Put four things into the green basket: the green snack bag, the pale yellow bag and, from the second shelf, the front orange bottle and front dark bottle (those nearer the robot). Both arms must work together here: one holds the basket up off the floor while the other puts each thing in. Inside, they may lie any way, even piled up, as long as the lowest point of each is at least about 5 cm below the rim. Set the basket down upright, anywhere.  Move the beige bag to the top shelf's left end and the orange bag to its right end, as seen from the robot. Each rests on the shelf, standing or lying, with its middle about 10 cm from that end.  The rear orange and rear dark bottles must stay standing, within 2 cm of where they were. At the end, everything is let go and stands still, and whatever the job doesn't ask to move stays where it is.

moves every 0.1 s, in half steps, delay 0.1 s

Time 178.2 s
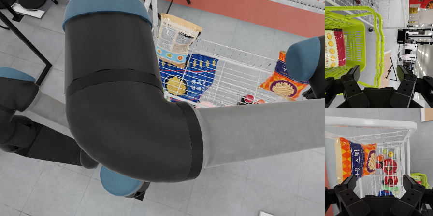C571 R616641322519597516461522411085 L470842298591536480535407494068

hold
hold
hold
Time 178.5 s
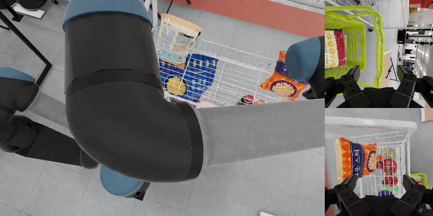C571 R616641322519597516461522411085 L470842298591536480535407494068

done
